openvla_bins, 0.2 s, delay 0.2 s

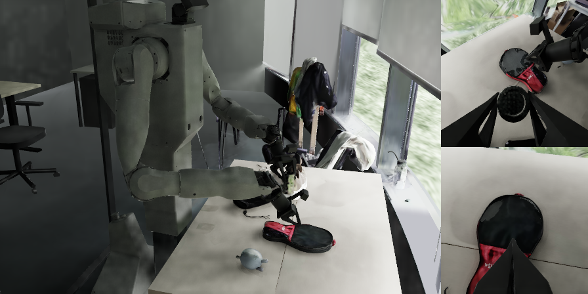R 291 289 1645, 62 75 22, -10 36 -93, 0. L 277 125 1775, 30 86 -41, -88 9 -47, 50. Base. Camera 910, 0 -94 -34

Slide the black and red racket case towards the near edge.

129 129 121 126 130 128 0 122 132 128 130 130 130 103 128 128 128
